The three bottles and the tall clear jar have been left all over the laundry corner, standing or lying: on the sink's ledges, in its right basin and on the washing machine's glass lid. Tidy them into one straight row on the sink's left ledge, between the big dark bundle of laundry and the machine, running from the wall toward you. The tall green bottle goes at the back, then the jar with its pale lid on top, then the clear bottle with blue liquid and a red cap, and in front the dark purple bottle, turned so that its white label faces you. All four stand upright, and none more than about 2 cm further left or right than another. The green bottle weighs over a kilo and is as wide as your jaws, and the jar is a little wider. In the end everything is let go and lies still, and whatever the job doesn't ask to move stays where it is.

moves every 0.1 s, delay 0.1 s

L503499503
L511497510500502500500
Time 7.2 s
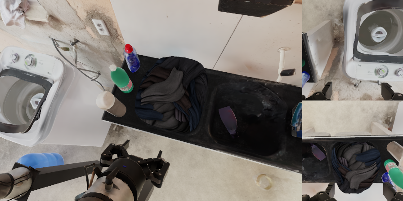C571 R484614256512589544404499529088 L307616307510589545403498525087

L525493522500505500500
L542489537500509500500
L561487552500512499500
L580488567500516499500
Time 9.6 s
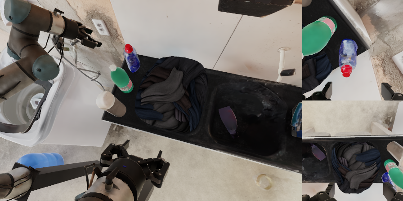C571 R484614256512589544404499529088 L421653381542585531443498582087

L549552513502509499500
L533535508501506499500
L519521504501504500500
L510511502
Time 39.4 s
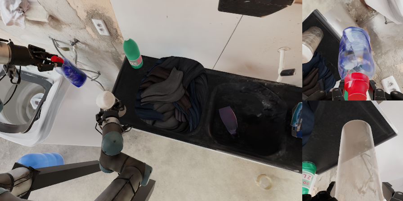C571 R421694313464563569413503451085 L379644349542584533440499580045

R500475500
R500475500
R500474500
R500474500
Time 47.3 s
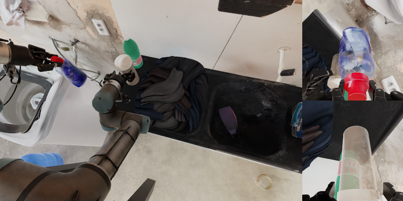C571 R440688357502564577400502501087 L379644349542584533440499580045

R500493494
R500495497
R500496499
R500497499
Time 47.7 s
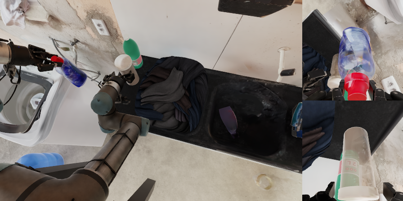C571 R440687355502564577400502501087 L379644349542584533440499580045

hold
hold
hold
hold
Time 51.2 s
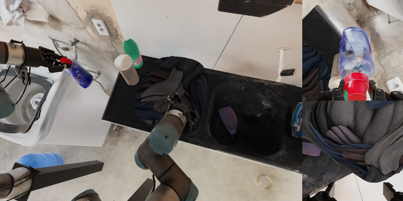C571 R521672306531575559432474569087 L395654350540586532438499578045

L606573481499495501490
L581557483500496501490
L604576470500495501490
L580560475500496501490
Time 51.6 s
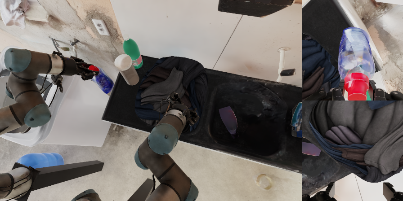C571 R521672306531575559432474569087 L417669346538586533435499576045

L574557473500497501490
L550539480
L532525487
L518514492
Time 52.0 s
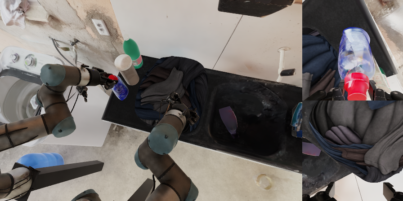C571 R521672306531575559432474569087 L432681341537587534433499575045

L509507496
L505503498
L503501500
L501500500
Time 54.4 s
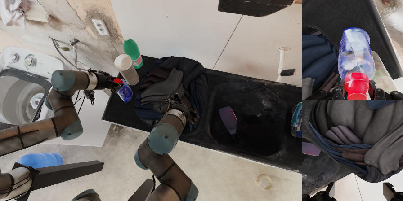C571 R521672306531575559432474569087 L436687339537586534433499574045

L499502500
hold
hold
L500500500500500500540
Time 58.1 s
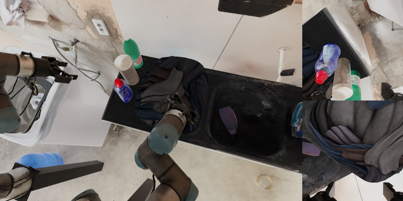C571 R521672306531575559432474569087 L387654342536587534433499574087

L398465484
L424474486
L450484489
L473491493
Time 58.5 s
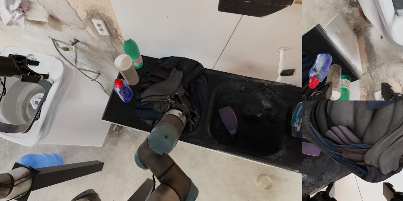C571 R521672306531575559432474569087 L360644338536587534433499574087

L487496497
L494498499
L497500500
hold
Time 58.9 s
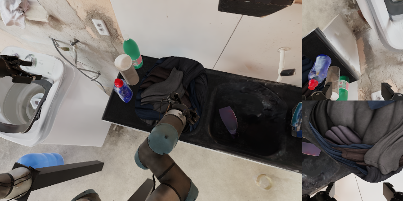C571 R521672306531575559432474569087 L357643338536587534433499574087

hold
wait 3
R503501501500501501500
R511505503500504504500
R524511507499508508500
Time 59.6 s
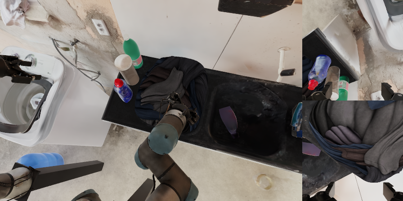C571 R521672306531575559433474569087 L357643338536587534433499574087

R540519510498513513500
R557529513498519518500
R572539514497525522500
R586549514496530526500
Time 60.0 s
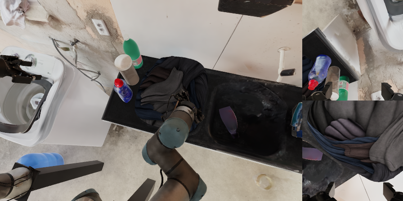C571 R531677309529579554445468577087 L357643338536587534433499574087

R598559511495536530500
R606570507494540533500
R584557503495532526500
R587565497495535527500
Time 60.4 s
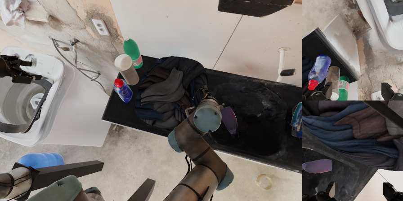C571 R554691312522588543478462590087 L357643338536587534433499574087

R589573491494539528500
R597586484492545531500
R577571485493537525500
R578579478492540526500
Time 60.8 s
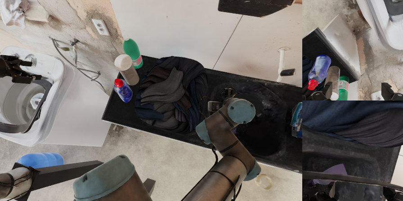C571 R572706311515593534511465593087 L357643338536587534433499574087

R576585471490542526500
R577596462489546528500
R560578468491537523500
R556582462490539523500
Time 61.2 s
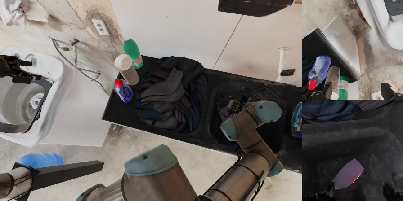C571 R591725305503597523548478585087 L357643338536587534433499574087

R551584457489539523500
R548589451487541524500
R543591447486542524500
R535588447486540522500
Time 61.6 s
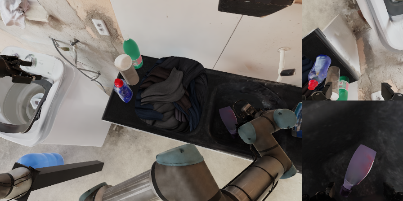C571 R604745295490598516576497565087 L357643338536587534433499574087

R527580449486537520500
R519569455488532517500
R513556462490525514500
R508541472492518510500
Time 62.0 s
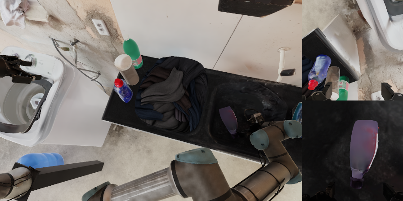C571 R611765283477597509591517538087 L357643338536587534433499574087

R505526481495512506500
R503515489497507504500
R501508494498504502500
R501505497
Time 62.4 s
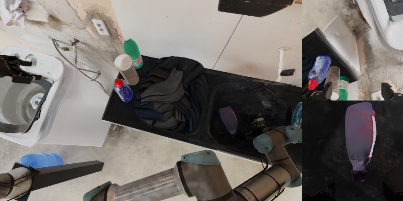C571 R613772278472596508593525526087 L357643338536587534433499574087

R500503498
R500502499
hold
hold
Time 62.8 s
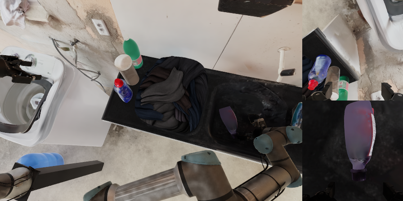C571 R613773277472596507593526525087 L357643338536587534433499574087

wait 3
R495522504502499500500
R484564510504498501500
R478585513505498501500
R479575512505498501500
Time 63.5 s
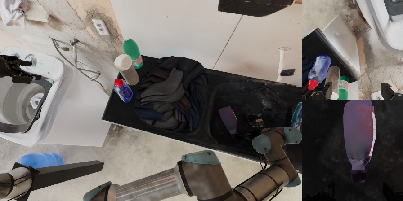C571 R612778278471595508593526525087 L357643338536587534433499574087

R485553510503498500500
R491530506
R495515504
R498507503
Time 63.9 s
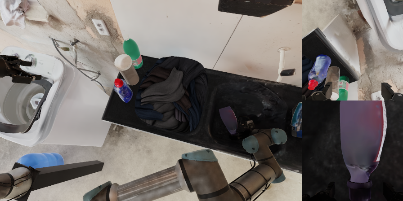C571 R608794280471595510593526527087 L357643338536587534433499574087

R499503502
hold
hold
hold
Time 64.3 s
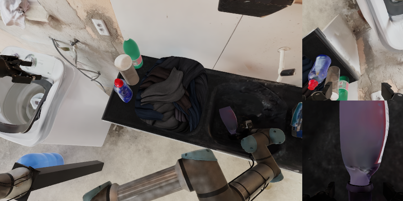C571 R607795281471595510593525528087 L357643338536587534433499574087

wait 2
R500499500500501500460
R500499500500501500460
R500499500500501500460
R500499499
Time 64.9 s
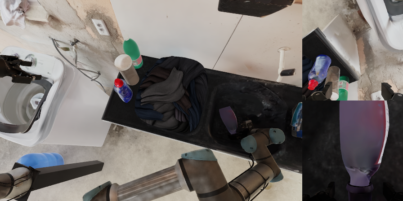C571 R607795281471595511593526527073 L357643338536587534433499574087

R501498499500500500460
R502497500500500500460
R501498500500500500460
R501499500500500500460
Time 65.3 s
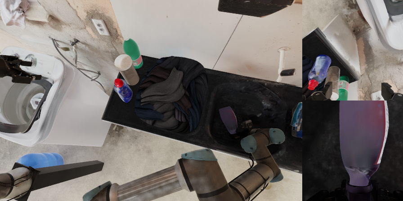C571 R607795281471595511593526527045 L357643338536587534433499574087

R501499500500500500460
R501499500500500500460
R501493500500500500460
R500487500
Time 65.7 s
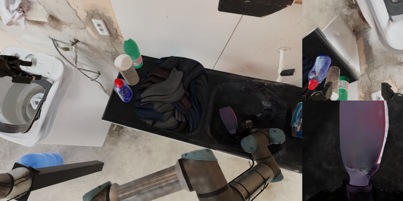C571 R607794281471595511593526527045 L357643338536587534433499574087

R500485501
R499482501
R498480501500500499490
R498479501499500498490
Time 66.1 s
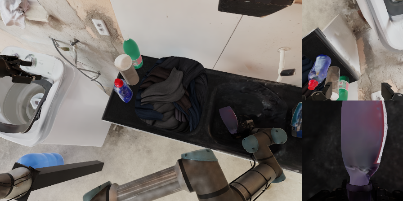C571 R608790281471595511593525527045 L357643338536587534433499574087

R498477501499500497490
R499481502499499497490
R499481502499499496490
R499481502499499496490
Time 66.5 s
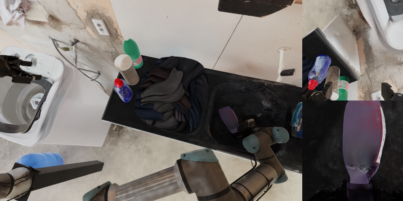C571 R607785281473596510593524527045 L357643338536587534433499574087

R498479502498500496490
R498478502498500496490
R498477502498500495490
R498482502499500496490
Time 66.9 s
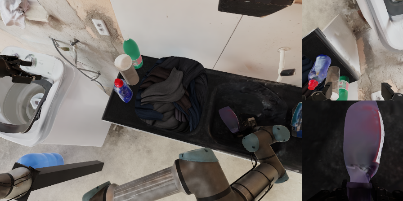C571 R607780281476597509594521527045 L357643338536587534433499574087

R499482502499500496490
R499481502499500496490
R499479502499500496490
R499478502498500496490
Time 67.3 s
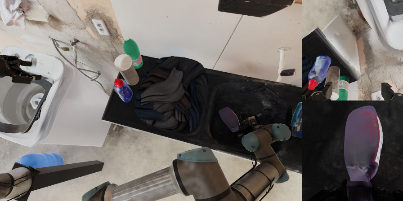C571 R607776282479597508595518526045 L357643338536587534433499574087

R499477502498500496490
R499482501498500496490
R498482501499500496490
R498481501499499496490
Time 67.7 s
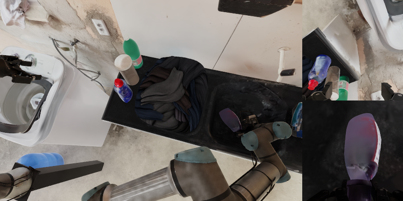C571 R607771282482598507595515526045 L357643338536587534433499574087

R498479502499499496490
R499477502498499496490
R499476502498500495490
R499482502498500496490
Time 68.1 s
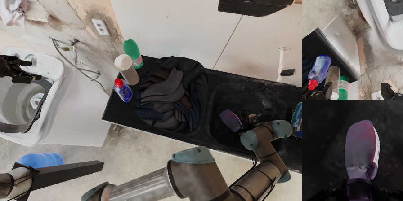C571 R607766282485599506596513526045 L357643338536587534433499574087

R499482502499500496490
R499481502499500496490
R499480502499500496490
R499478502498500496490
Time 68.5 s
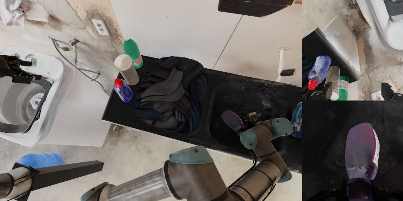C571 R607761282489599504596510526045 L357643338536587534433499574087

R498477502498500495490
R498482502499500496490
R499481502499500496490
R499481502499500496490
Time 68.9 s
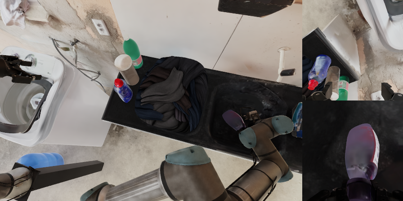C571 R607756283492600503596507526045 L357643338536587534433499574087

R499479502498500496490
R499478502498500496490
R499477502498500496490
R499477502498499496490
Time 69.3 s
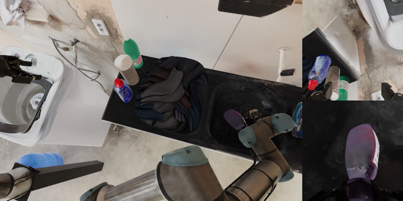C571 R607750283496600502597504526045 L357643338536587534433499574087

R499477502498499495490
R499483502499499496490
R499489501
R499494501
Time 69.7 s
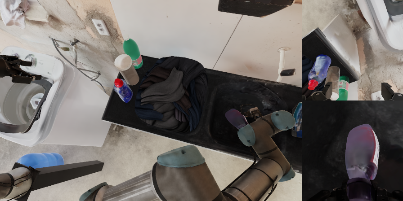C571 R607745283499600501597501526045 L357643338536587534433499574087

R499497501
hold
hold
hold
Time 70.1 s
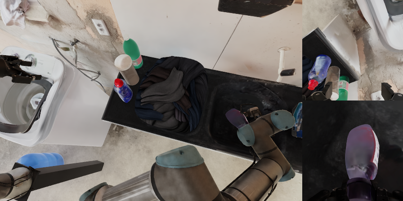C571 R606744284500600501596500526045 L357643338536587534433499574087

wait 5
R499496498
R498484495500496500490
R495464490500492500490
R491441483500485500490
R485418475500479499490
R477398468501474499490
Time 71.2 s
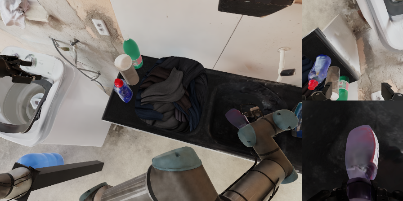C571 R605735281500600501594499534045 L357643338536587534433499574087

R467383460501469499490
R471406467501475499490
R462400462501472499490
R452396457500469498490
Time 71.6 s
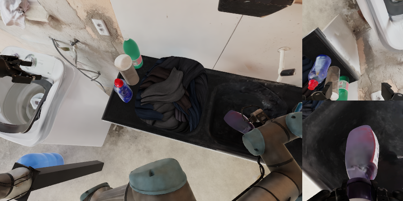C571 R598709273501600502584498555045 L357643338536587534433499574087

R439387450500464498490
R448410459500471498490
R439410454500469498490
R431414452500468498490
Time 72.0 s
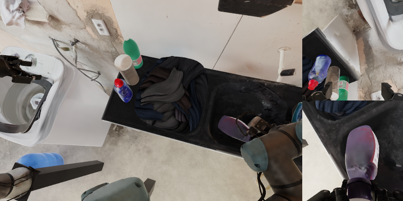C571 R586684263503600502566496575045 L357643338536587534433499574087

R420414447500465498490
R435434458500472498490
R431440458499471498490
R430447460499472498490
